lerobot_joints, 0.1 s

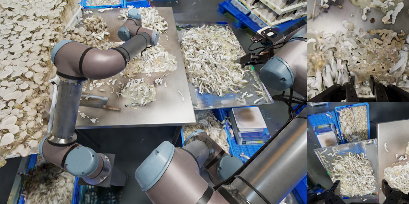R joints 44 -126 110 -94 -71 -40, 374 -375 428, 47 -1 -88, 3 100 0, 88. L joints 70 -43 63 -109 -90 -36, 776 162 71, 0 0 -100, -28 96 0, 35. Camera -109 2 931, 50 3 -87, 6 -100 0
{"right_j1.pos": 43.9, "right_j2.pos": -125.7, "right_j3.pos": 109.8, "right_j4.pos": -94.2, "right_j5.pos": -71.0, "right_j6.pos": -40.4, "right_grip.pos": 100, "left_j1.pos": 70.1, "left_j2.pos": -43.4, "left_j3.pos": 62.9, "left_j4.pos": -108.9, "left_j5.pos": -90.0, "left_j6.pos": -35.7, "left_grip.pos": 40}

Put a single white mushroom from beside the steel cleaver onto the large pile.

{"right_j1.pos": 43.9, "right_j2.pos": -125.7, "right_j3.pos": 109.8, "right_j4.pos": -94.2, "right_j5.pos": -71.0, "right_j6.pos": -40.4, "right_grip.pos": 100, "left_j1.pos": 72.6, "left_j2.pos": -55.3, "left_j3.pos": 81.1, "left_j4.pos": -115.3, "left_j5.pos": -90.1, "left_j6.pos": -41.9, "left_grip.pos": 40}
